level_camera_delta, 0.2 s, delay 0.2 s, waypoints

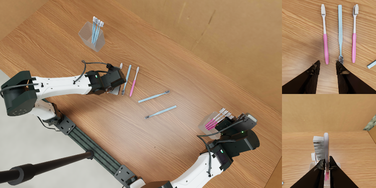R 397 734 84, 55 56 62, 75 -2 -66, 4. L -131 875 279, 14 93 33, 96 -5 -28, 36. Camera 946, 1 97 26, 100 -1 0

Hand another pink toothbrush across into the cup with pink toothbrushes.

R492560492498498509496 L506516508505492505501
